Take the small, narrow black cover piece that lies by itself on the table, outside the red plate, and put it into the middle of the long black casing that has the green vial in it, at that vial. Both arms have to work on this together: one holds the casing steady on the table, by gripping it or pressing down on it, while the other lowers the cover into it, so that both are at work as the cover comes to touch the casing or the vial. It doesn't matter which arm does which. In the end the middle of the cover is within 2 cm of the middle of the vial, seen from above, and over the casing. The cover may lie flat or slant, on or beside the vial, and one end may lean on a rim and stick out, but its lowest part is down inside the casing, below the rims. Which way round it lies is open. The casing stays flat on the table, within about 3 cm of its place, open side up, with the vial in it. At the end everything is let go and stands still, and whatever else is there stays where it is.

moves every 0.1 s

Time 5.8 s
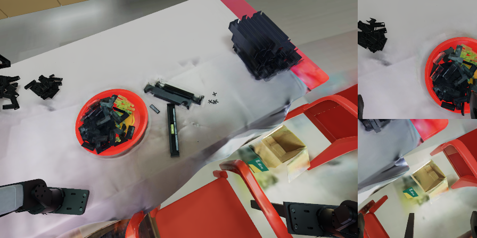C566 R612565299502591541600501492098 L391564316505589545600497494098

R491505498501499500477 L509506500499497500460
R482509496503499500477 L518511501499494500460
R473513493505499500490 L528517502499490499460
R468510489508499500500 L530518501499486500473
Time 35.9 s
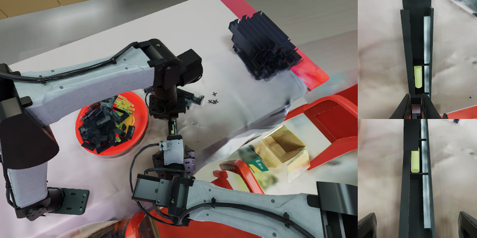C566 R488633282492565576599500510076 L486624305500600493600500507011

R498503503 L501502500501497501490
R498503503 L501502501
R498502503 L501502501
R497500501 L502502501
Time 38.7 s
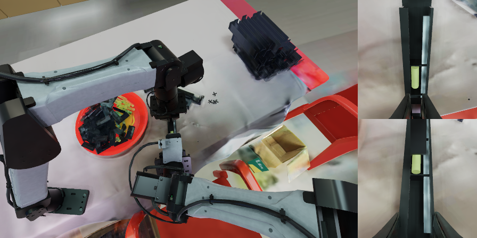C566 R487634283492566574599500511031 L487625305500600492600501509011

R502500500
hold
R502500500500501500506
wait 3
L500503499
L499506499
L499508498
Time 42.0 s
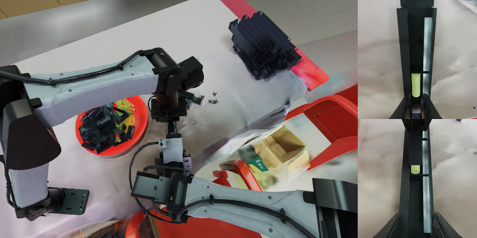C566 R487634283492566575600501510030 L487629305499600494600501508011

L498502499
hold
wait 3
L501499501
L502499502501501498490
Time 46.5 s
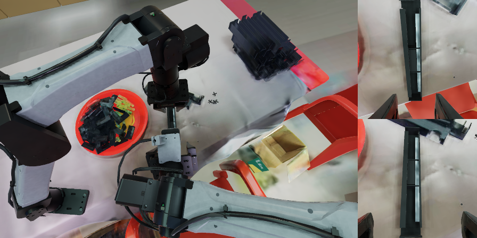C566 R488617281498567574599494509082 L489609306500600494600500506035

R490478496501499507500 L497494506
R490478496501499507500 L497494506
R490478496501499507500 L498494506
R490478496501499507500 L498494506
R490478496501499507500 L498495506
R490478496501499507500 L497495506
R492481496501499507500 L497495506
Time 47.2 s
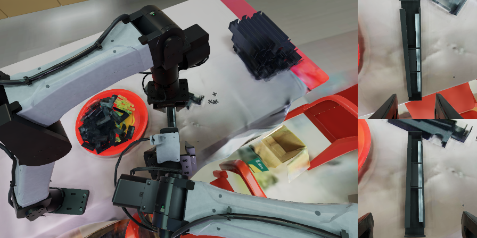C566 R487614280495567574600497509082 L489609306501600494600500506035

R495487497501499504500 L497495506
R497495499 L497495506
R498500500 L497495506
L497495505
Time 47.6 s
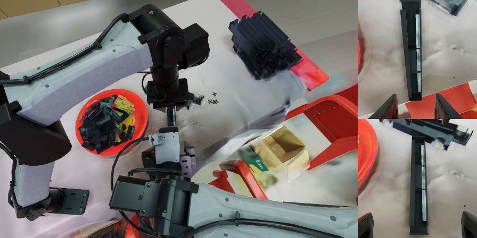C566 R486612280493566575600499510082 L488609307501600494600500507035

L498496505
L499497502
L500497501
L500497501
L500497501
L500497501
L500498501
L500498501
L500498501
L500498501
L500498501
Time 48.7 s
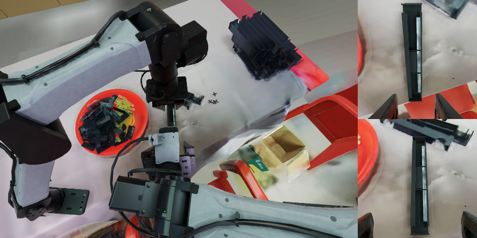C566 R486611280493566575600500510082 L488608307501600494600499507035

hold
hold
hold
hold
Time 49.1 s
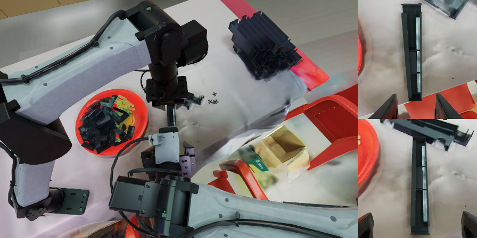C566 R486611280493566575600500510082 L488608308501600494600499507035

hold
hold
hold
hold
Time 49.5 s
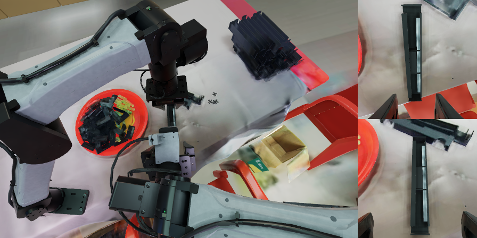C566 R486611280493566575600500510082 L488608308501600495600499507035

hold
hold
hold
hold
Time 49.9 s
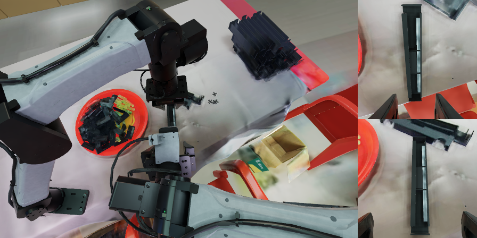C566 R486611280493566575600500510082 L488608308501600494600499507035

done
